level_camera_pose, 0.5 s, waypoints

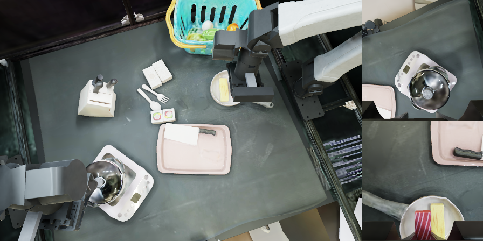R 169 664 270, 1 95 -32, -100 1 -1, 21. L -210 520 -22, 14 95 -27, -99 15 2, 45. Camera 723, 0 97 22, 100 0 0
R542666317501595468400501499021 L447630245514595473401515502045

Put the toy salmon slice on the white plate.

R542671317501594467400501498011 L447630245514595474401515502045
